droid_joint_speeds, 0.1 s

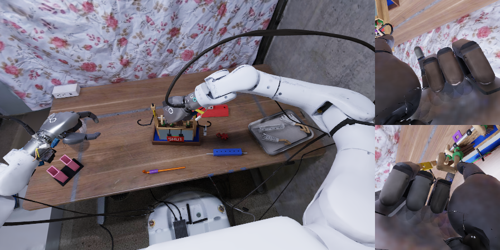R joints 23 -53 -77 -118 -43 38 35, 500 -6 255, 51 -14 -85, -25 -97 1, 7, tips -40 -147 232, -41 -164 235, -20 -140 138, -1 -141 133, 16 -150 128. L joints 95 62 -39 -118 9 -17 -16, 481 303 298, 27 -36 -89, 96 11 25, 38, tips -87 138 213, -87 190 218, -43 153 124, -25 150 119, -9 162 112. Camera 41 38 878, 56 -10 -83, -18 -98 0

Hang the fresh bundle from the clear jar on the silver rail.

[-0.01, 0.01, 0.00, 0.05, -0.08, 0.01, -0.06, 1.00, 0.000, 0.000, 0.000, 0.000, 0.000, 0.000, 0.000, 0.000, 0.000, 0.000, 0.000, 0.000, 0.000, 0.000, 0.000, 0.00, 0.00, 0.00, 0.00, 0.00, 0.00, 0.00, 0.57, 0.000, 0.000, 0.000, 0.000, 0.000, 0.000, 0.000, 0.000, 0.000, 0.000, 0.000, 0.000, 0.000, 0.000, 0.000]
